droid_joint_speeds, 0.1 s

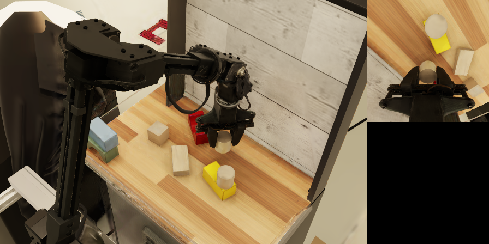R joints 0 20 15 1 56 -51, 336 3 57, -1 0 -100, -77 63 1, 28. Camera -99 -299 677, 50 45 -74, 67 -74 0

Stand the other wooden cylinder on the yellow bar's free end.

[-0.06, -0.40, 0.36, 0.01, 0.05, -0.32, 1.00]
